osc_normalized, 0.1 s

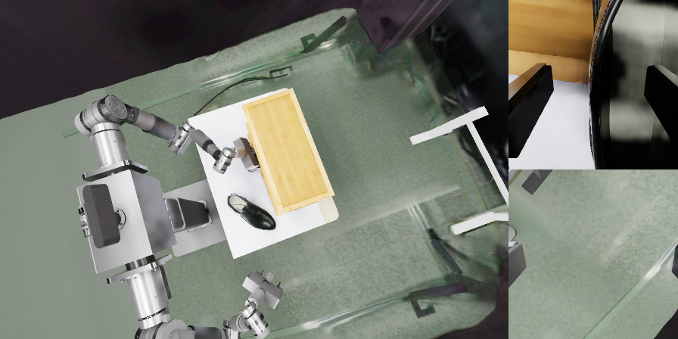R 384 -418 151, 33 0 -94, 62 -75 22, 80. L 513 162 68, 41 5 -91, 11 -99 0, 47. Camera 403 -119 1358, 6 16 -99, 95 -33 1

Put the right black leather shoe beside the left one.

[0.000, 0.000, 0.000, 0.000, 0.000, 0.000, -1.00, 0.000, 0.000, 0.000, 0.000, 0.000, 0.000, -0.20]
